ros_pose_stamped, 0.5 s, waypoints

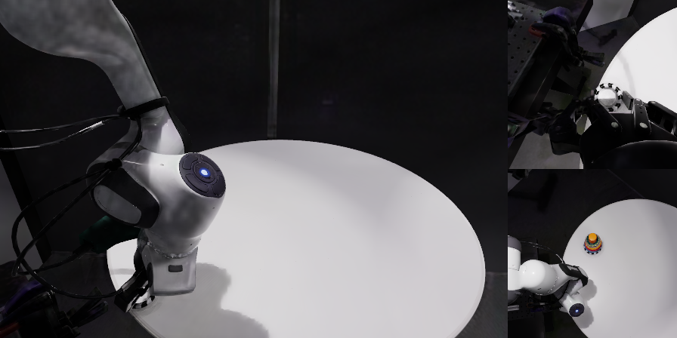R 335 -2 23, -19 47 -86, 93 36 -1, 60. Camera 184 -485 537, 60 64 -48, 72 -69 -1
pose: {position: {x: 0.3353, y: -0.0021, z: 0.0228}, orientation: {x: -0.547, y: -0.795, z: -0.143, w: 0.220}}
gripper: {position: 0.0604}

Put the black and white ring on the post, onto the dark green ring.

pose: {position: {x: 0.4204, y: 0.0962, z: 0.1796}, orientation: {x: -0.547, y: -0.795, z: -0.144, w: 0.216}}
gripper: {position: 0.0397}
